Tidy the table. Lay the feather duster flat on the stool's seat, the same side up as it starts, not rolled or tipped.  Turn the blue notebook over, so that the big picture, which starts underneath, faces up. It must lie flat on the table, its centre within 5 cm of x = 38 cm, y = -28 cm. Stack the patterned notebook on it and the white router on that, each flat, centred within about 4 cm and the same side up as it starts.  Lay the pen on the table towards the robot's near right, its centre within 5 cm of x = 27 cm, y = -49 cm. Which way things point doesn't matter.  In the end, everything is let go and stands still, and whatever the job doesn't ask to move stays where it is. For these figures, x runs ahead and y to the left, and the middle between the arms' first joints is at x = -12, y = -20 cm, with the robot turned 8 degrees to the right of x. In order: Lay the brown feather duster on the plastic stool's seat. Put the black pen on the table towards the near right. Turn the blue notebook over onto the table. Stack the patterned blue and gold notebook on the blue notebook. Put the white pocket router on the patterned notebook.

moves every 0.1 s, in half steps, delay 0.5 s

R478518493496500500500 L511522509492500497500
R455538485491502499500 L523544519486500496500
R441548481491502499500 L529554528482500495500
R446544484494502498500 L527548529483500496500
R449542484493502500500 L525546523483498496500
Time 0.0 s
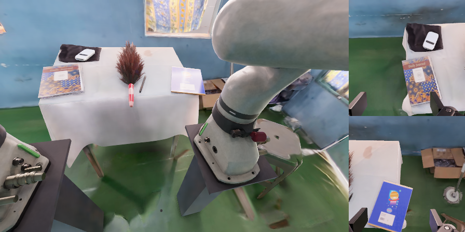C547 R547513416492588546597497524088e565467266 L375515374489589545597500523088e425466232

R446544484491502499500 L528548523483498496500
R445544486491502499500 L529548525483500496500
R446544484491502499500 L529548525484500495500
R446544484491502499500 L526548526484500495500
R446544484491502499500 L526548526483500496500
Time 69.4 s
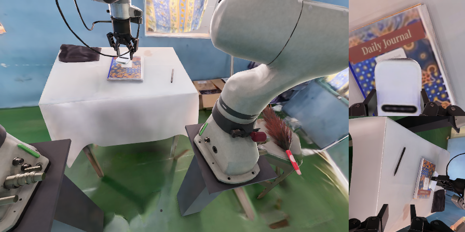C547 R557551463432567470438426473035e570460378 L452599431500600499598500480062e419460344

L501518503
L502516504
L501510503
L501506503
L500502504
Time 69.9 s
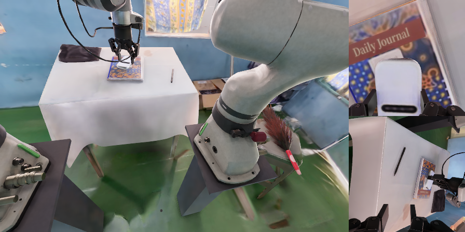C547 R557551463432567470438426473035e570460378 L453604430500600499598499480062e420463346

L500502504
hold
hold
hold
hold
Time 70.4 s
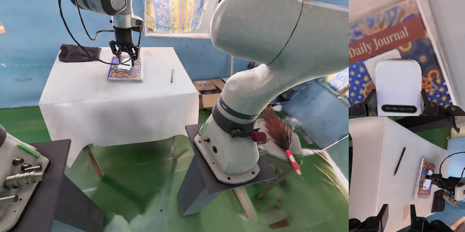C547 R557551463432567470438426473035e570460378 L454606430500600499598499480062e420464348

L500500500502500501526
L500498500502500501526
L499494497500500500526
L498490499500500500519
L498444496500500500510
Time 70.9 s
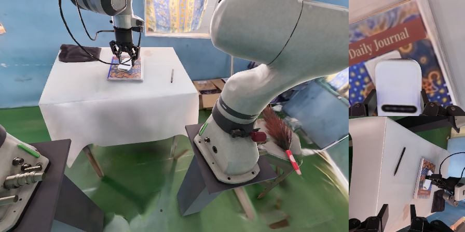C547 R557551463432567470438426473035e570460378 L453607431500600499598500480062e421464348

L500400496
L500370493
L500378493
L500394496
L501390498
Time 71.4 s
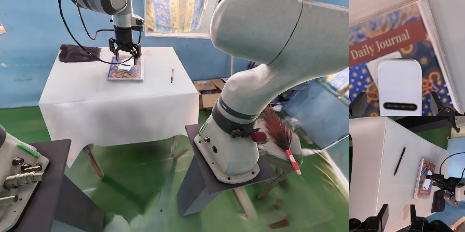C547 R557551463432567470438426473035e570460378 L453605431500600501598501480087e420463346

L500430496
L502478494
L502516497
L502508501
L500496500
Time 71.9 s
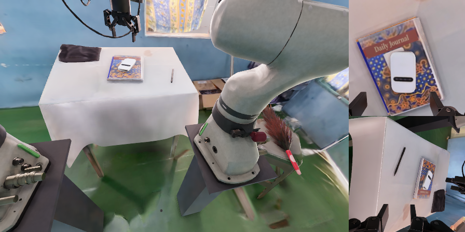C547 R557551463432567470438426473035e570460378 L453578431499600501598501480088e418453334

hold
hold
hold
hold
hold
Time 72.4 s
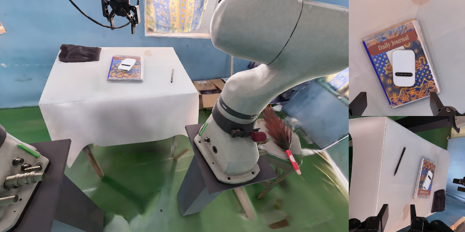C547 R557551463432567470438426473035e570460378 L453569431499600501598501480088e417450330

hold
hold
hold
hold
hold
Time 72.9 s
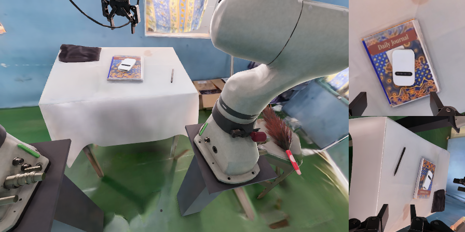C547 R557551463432567470438426473035e570460378 L453569431500600500598500480088e417450330

hold
hold
hold
hold
hold
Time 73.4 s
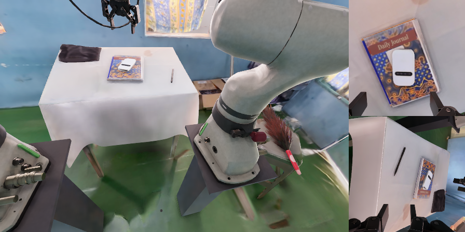C547 R557551463432567470438426473035e570460378 L453569431500600500598500480088e417450330

done
